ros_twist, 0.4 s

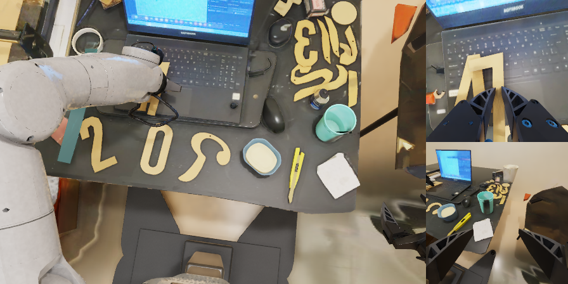R 256 -429 179, 76 27 -58, 34 -94 1, 89. L 512 193 62, 30 2 -95, -11 -99 -5, 20. Camera 157 -7 998, 22 3 -97, 14 -99 0

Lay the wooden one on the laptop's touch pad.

right_twist: {linear: {x: 0.000, y: 0.000, z: 0.000}, angular: {x: 0.00, y: 0.00, z: 0.00}}
right_gripper: {position: 0.089}
left_twist: {linear: {x: 0.017, y: -0.105, z: -0.001}, angular: {x: -0.10, y: 0.02, z: -0.05}}
left_gripper: {position: 0.000}
